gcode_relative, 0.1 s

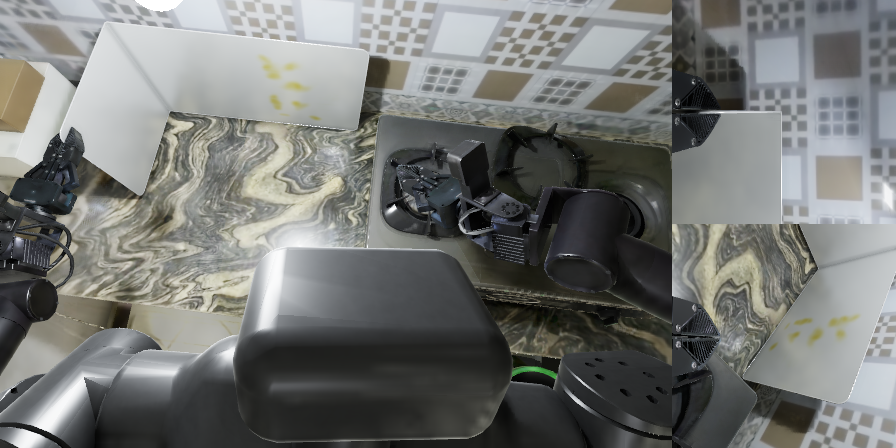R 384 -97 314, 59 54 -60, 67 -74 0, 0. L 408 575 316, 100 -6 -6, -6 -100 -3, 3. Camera 86 10 959, 28 2 -96, 9 -100 0

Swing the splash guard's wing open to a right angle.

T2 G91 G1 X0.5 Y0.2 Z-2.6 A0.0 B0.0 C0.0 S0.0
